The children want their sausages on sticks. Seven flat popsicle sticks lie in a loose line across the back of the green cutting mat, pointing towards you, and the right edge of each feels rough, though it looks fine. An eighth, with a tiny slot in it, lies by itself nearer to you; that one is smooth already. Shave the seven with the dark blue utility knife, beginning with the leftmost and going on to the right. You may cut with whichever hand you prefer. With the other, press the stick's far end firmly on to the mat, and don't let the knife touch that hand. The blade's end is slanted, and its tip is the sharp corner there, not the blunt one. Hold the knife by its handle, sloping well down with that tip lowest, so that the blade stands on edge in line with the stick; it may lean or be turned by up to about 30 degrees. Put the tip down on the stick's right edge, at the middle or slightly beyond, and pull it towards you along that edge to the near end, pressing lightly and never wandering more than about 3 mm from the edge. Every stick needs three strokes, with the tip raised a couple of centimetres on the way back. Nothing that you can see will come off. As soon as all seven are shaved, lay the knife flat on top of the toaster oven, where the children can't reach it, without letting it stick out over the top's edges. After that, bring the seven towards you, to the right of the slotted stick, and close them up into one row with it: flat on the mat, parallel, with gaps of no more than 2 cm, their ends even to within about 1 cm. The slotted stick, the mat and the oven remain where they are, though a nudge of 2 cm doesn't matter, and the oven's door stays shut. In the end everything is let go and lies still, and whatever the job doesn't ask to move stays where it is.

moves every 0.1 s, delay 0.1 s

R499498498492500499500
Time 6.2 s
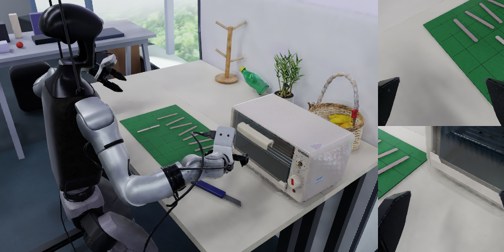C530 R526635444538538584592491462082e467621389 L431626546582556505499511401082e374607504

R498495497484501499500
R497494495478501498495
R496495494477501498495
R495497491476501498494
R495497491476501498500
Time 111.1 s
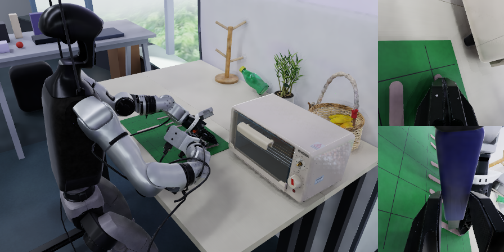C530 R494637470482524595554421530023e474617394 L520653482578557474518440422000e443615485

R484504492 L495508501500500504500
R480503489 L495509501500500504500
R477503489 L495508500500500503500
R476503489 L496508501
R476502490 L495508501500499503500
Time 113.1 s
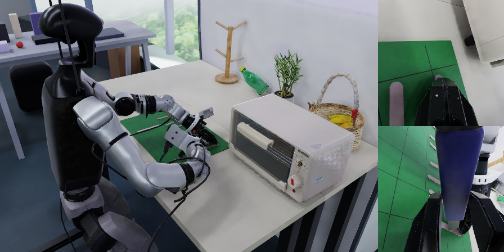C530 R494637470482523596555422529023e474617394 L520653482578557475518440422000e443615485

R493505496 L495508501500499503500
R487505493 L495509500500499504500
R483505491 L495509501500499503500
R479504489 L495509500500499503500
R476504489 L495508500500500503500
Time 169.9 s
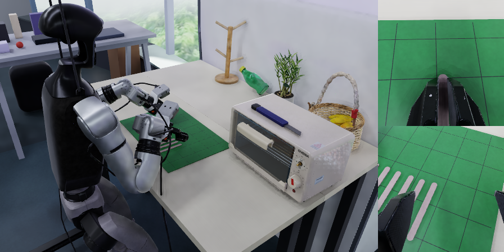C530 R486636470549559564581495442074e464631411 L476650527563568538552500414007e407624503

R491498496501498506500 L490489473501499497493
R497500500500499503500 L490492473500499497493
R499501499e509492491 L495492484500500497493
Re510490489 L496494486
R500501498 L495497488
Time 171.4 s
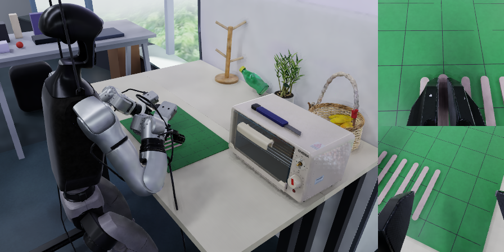C530 R483636467544562565583499445075e470625402 L468649510563567539553501415007e401632493

L502497498
L502497498
L502498498
L502498498
L501499499
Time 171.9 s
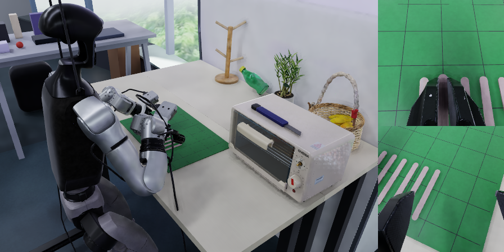C530 R483636467544562565583499445075e470625402 L469648510564566540553500415007e401632492

hold
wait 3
L501509500
L501518500
L501518502
L501512503
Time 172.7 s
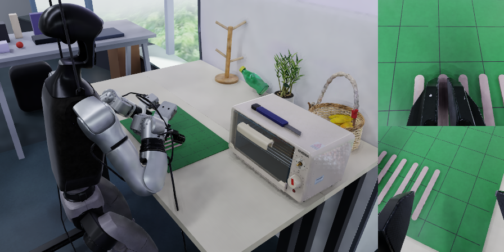C530 R483636467544562565583499445075e471625402 L469652509564566539552499415007e400632492

L501505502501499500514
L499503502501499500507
L499500502
L499499501
L499492502
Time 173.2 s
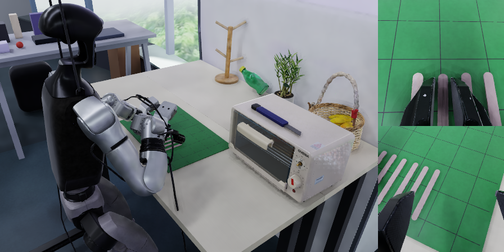C530 R483636467544562565583499445075e471625402 L469654509564566539553499415015e399632492

L500485502
L498476502498506498500
L495471501495512496500
L489470503495516495509
L487470502495518494509
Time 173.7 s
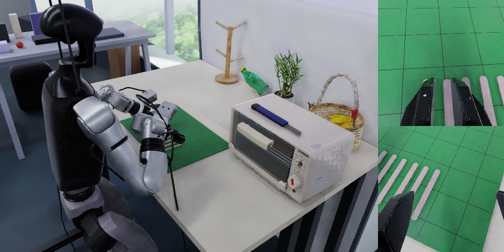C530 R483636467544562565583499445075e471625402 L468647511567565536548498412014e399630495

L481471505497519495523
L479471506498519496518e463466522
L476472509500518496527
L475472510501518495519
L480476514504512495528
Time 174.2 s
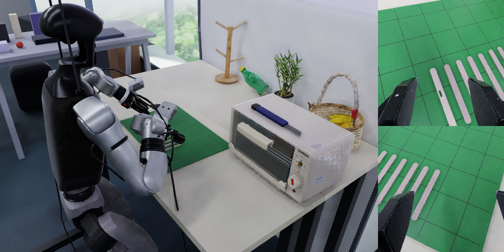C530 R483636467544562565583499445075e471625402 L457636512577564507518490402052e384617504

L487481514506508496519
L492485512506505496510
L493489512505503498500
L493491512505502498500
L493492512504501499500
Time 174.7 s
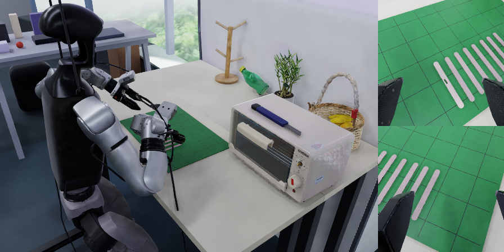C530 R483636467544562565583499445075e471625402 L452631514579561499504494400075e375610504

L492493512504501499500
L493492512504501499500
L495494511504500499500
L498495510503499499500
L499496508502498499500
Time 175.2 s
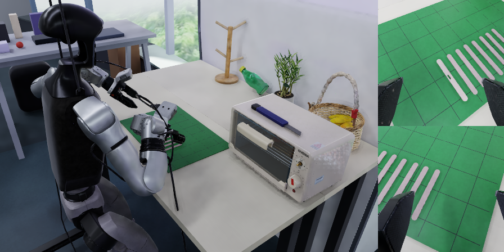C530 R483636467544562565583499445075e471625402 L449630515580560497500496400075e373607503

L499496508
L499497508
L499497507
L499498506
L499498504
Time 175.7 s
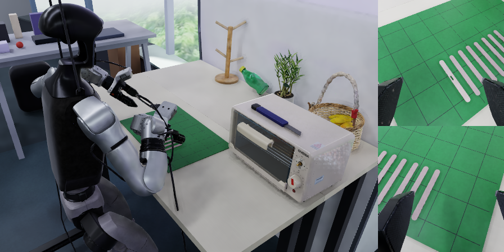C530 R483636467544562565583499445075e471625402 L449629516580559499501497400075e373607503

L499499502
hold
hold
hold
hold
